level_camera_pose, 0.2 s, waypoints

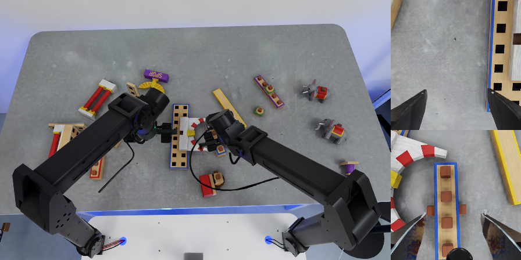R 82 768 323, -15 86 48, 95 0 30, 54. L -142 732 298, -2 99 14, 100 2 -1, 63. Camera 847, 0 91 41, 100 0 0
R520692331485586548595500530054 L464683325498599514600502499063

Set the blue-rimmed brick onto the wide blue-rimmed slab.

R519694332484586548595500532053 L464681325499599516600501498063
